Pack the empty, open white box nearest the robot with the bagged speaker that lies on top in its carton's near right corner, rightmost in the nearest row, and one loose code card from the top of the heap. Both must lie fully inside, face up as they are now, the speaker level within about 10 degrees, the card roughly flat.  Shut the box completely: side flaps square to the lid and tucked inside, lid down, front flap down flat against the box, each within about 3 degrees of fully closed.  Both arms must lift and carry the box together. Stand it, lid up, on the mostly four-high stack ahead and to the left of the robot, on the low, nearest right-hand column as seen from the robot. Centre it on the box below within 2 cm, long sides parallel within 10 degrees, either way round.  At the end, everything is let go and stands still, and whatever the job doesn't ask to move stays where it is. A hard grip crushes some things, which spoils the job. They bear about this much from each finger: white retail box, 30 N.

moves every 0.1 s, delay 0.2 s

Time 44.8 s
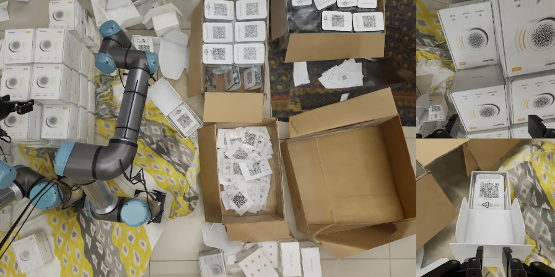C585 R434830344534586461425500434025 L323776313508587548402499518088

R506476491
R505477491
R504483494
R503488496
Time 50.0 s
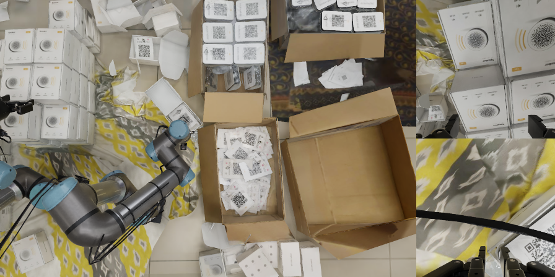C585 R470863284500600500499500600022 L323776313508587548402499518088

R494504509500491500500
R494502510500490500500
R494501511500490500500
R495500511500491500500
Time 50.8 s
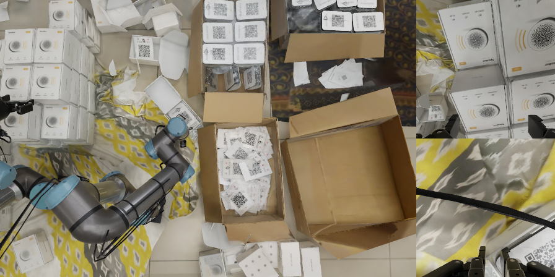C585 R468865288500600500488500599023 L323776313508587548402499518088

R492500502500504500500
R492500502500504501500
R492500501500504501500
R492500500500504501500
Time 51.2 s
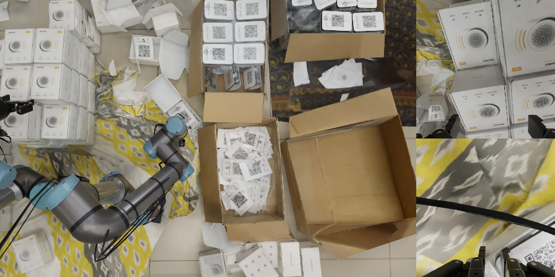C585 R466865288500600500491500600023 L323776313508587548402499518088

R492500500500503500500
R494500500
R494501500500503500500
R495501501500503500500
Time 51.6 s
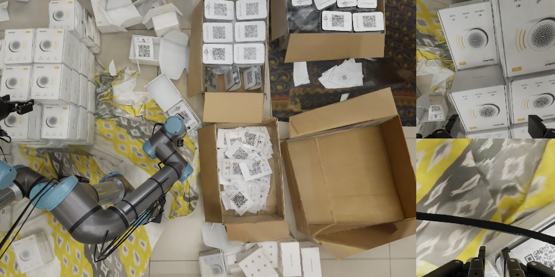C585 R465864288500600500494500600023 L323776313508587548402499518088

R495501501500504500500
R494500501500504501500
R494500501500504501500
R494500501500504501500
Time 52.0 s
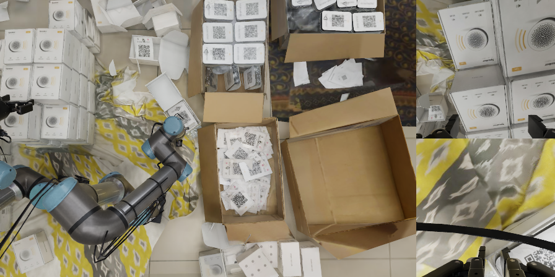C585 R464865288500600500497500600023 L323776313508587548402499518088

R494500501500504500500
R494500501500504500500
R494500501500505500500
R495500501500504500500
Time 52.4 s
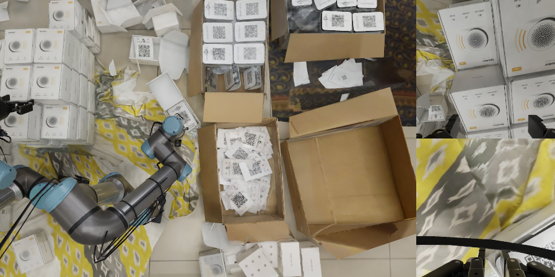C585 R463865288500600500501500600023 L323776313508587548402499518088

R496500501
R497500501
hold
hold
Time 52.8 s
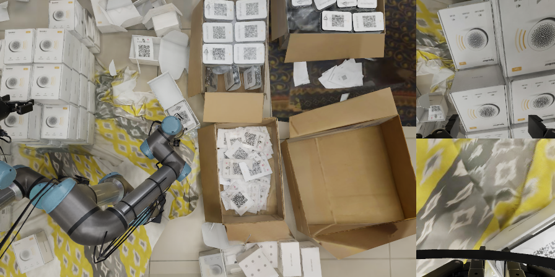C585 R462865289500600500505500600023 L323776313508587548402499518088

hold
hold
hold
hold
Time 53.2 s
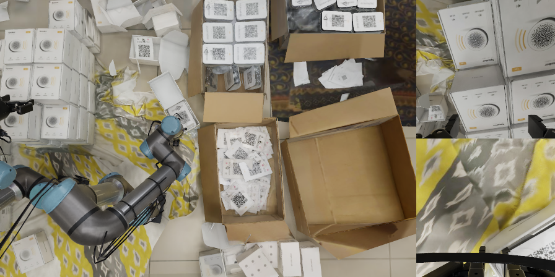C585 R462865289500600500505500600023 L323776313508587548402499518088

hold
R496500502500506500500
R491500504500512500500
R487500506500517500500
R484500508500519500500
R482500509500519500500
R481500509500518500500
R481500507500517500500
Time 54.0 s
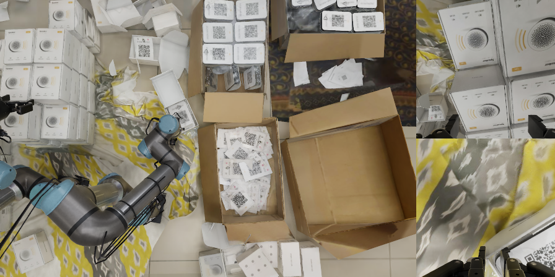C585 R458865290500600500519500598023 L323776313508587548402499518088

R481500505500517500500
R482500499500520500500
R482500493500522500500
R483500488500524500500
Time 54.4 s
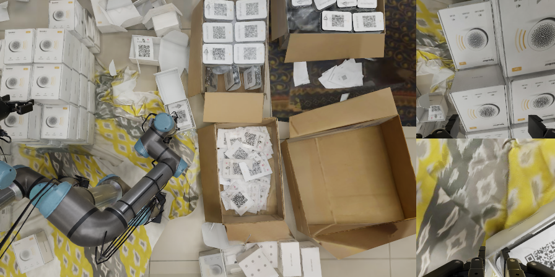C585 R453865292500600500533500595023 L323776313508587548402499518088

R484500485500526500500
R486500482500523500500
R488500480500519500500
R489500478500516500500
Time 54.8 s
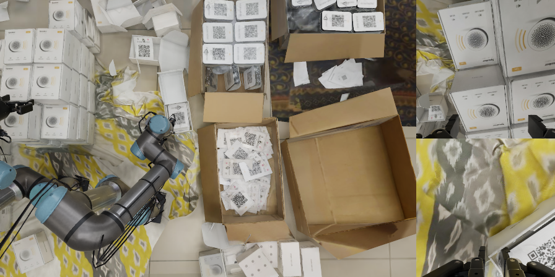C585 R449865289500600500551500586023 L323776313508587548402499518088

R491501477499514500500
R493501480499511500500
R495501479499508500500
R496500478499506500500
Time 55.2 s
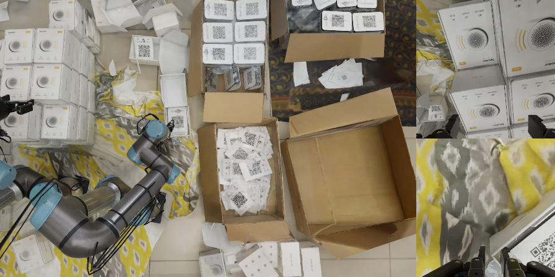C585 R447865284500600500561500579023 L323776313508587548402499518088

R496500477500504500500
R497500481
R498500481
R497500480
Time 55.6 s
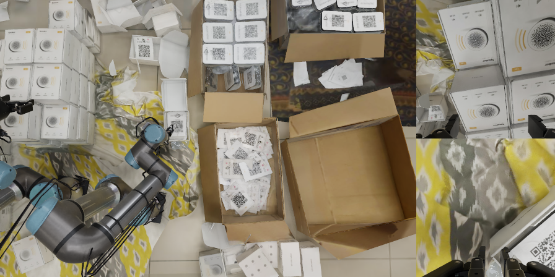C585 R445864279500600500565500576023 L323776313508587548402499518088

R497500478500502500500
R498500482
R500495488499501500500
R502489494499499500500
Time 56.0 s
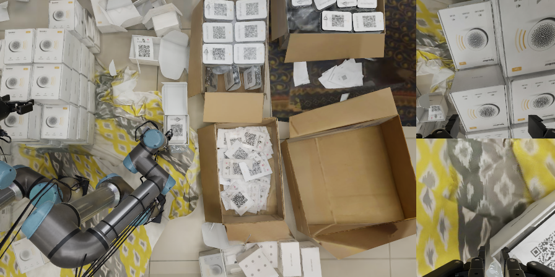C585 R445864275500600500565500576023 L323776313508587548402499518088

R503486498
R505481500500496499500
R506479501500495499500
R506477501500494499500
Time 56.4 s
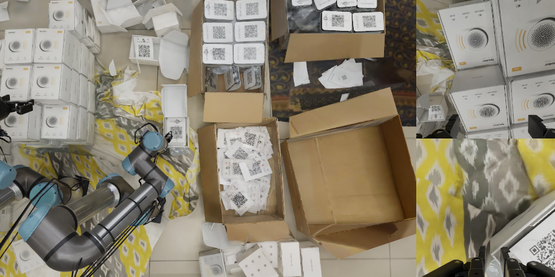C585 R445862273499600500564500577023 L323776313508587548402499518088

R506476501500493500500
R506475501500492500500
R506476501500493500500
R505482500500495500500
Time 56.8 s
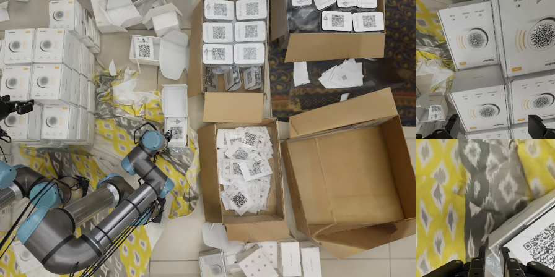C585 R446857273500600500560500580023 L323776313508587548402499518088

R504488500500497500500
R503493500
R502496500
R502498500
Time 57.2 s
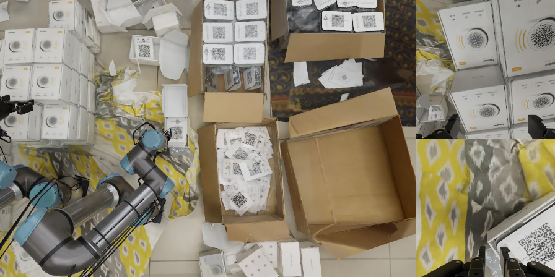C585 R446853274499600500557500582023 L323776313508587548402499518088

R502499500
R502499500
hold
hold
hold
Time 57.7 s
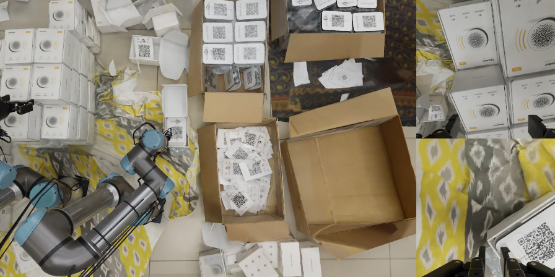C585 R447852274500600500557500582023 L323776313508587548402499518088

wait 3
R502500500
R509498501502499502500
R521495501504499504500
R535490501507498506500
R551486500510498507500
R566481496514498508500
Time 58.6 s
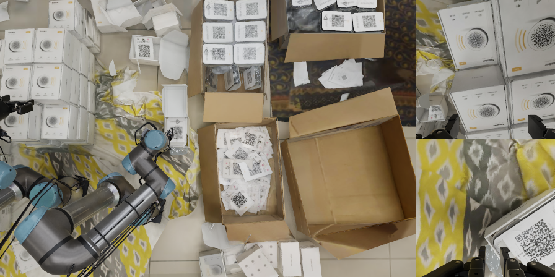C585 R450852274498600502556500583022 L323776313508587548402499518088

R580476491517498507500
R591472483521498505500
R599468474523498502500
R604465464525498498500
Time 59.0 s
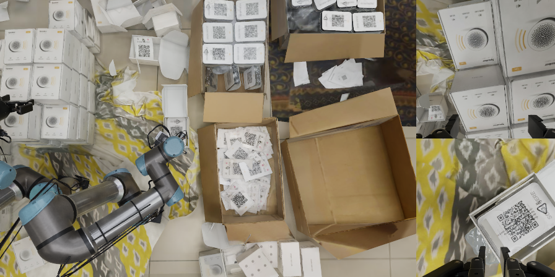C585 R466847273491599513555494583022 L323776313508587548402499518088

R605463455525499494500
R601462447524500491500
R593463443522500488500
R582466443518501487500
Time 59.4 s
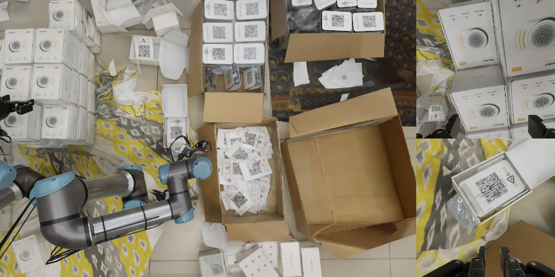C585 R491839266491594533554477581022 L323776313508587548402499518088

R566471448515501488500
R548478459510501490500
R531486472507501493500
R518492484504501496500
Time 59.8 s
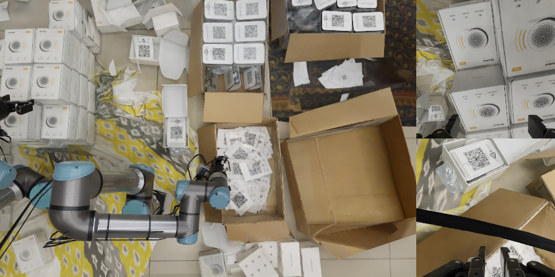C585 R510831253500588547551460576022 L323776313508587548402499518088

R509496492
R504498496
R502499498
hold
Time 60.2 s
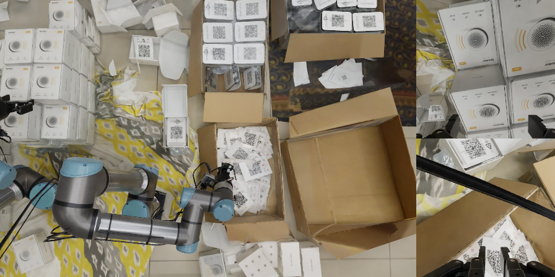C585 R515829249503587550551456574022 L323776313508587548402499518088

hold
hold
hold
hold
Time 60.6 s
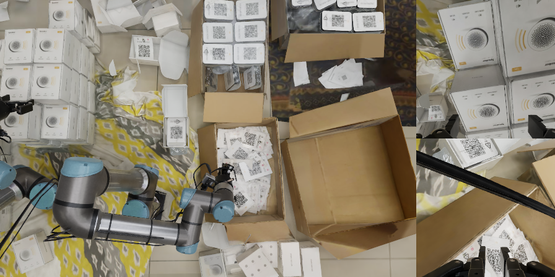C585 R515829249504587550551455574022 L323776313508587548402499518088

R503502499500499499500
R514510495502496497500
R528521487504492493500
R544534478507488489500
R555547469509485485500
R561557462510483482500
R561562457510482480500
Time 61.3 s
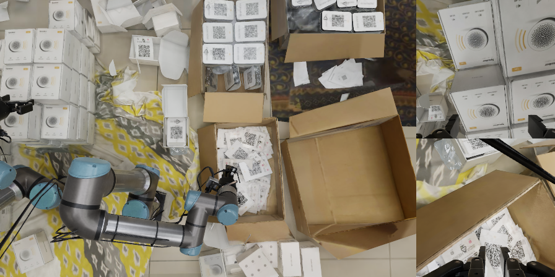C585 R523834246505584554542449575022 L323776313508587548402499518088

R556562456510483479500
R546556460508486480500
R534544468506489484500
R521530478504493489500
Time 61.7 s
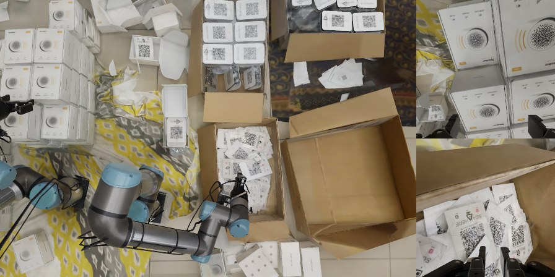C585 R538849236510578562522437575022 L323776313508587548402499518088

R512518487502496494500
R506510493501498497500
R502505497
R501503499
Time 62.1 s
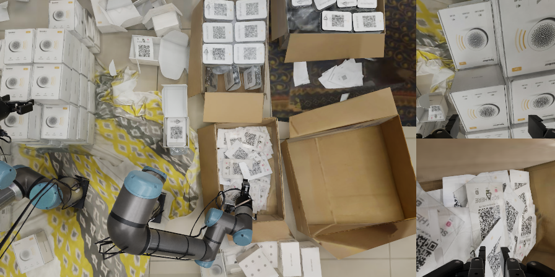C585 R543855231513575565512433574022 L323776313508587548402499518088

hold
hold
hold
hold
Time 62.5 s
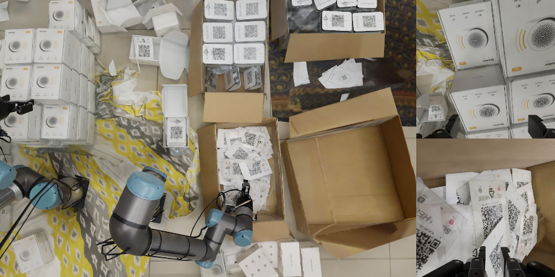C585 R543856231513574565511433574022 L323776313508587548402499518088

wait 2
R502505501501502500500
R505510502501504500500
R508515503502506500500
R508514503502505500500
R507514502501504500500
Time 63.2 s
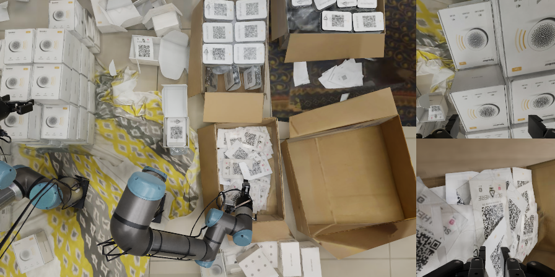C585 R544858231515574566513433573022 L323776313508587548402499518088

R504514501
R503515501
R501516500
R501513500
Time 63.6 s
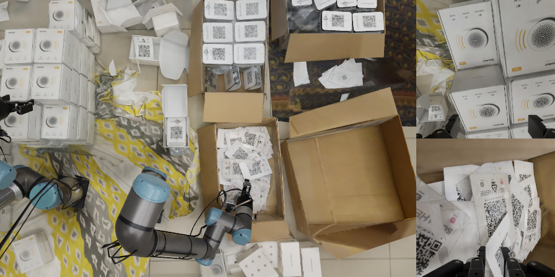C585 R545861231517573566515432572022 L323776313508587548402499518088

R500509500
R501506504
R502505508
R503504512
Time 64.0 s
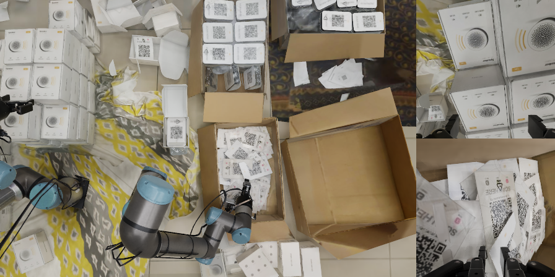C585 R545864231517573566515432572022 L323776313508587548402499518088

R504504515
R503503512
R502502509
R501501505501500499477
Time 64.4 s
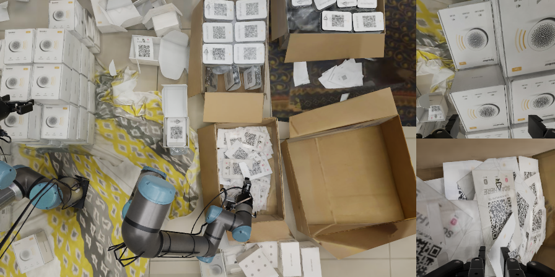C585 R546865234517573566515432572022 L323776313508587548402499518088

R501501503501500499477
R501500502500500500477
hold
R500500501500500500486
